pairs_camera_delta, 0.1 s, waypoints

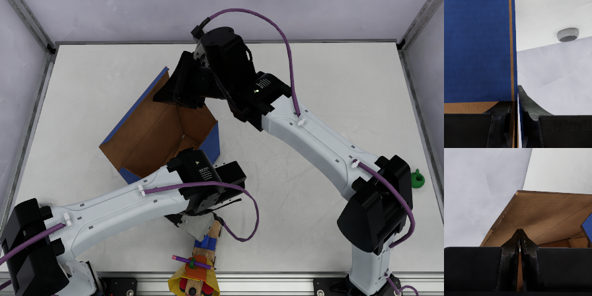R -130 -110 700, -83 -18 52, 50 15 85, 0. L -160 87 719, -46 13 88, -52 76 -39, 3. Camera 869, -1 -42 -91

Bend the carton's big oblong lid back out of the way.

R: position x=-11 y=-5 z=+10 rotation rx=+0.1 ry=+1.3 rz=-0.4 | L: position x=+2 y=+0 z=+0 rotation rx=+0.4 ry=+0.9 rz=-0.5 grip=-3
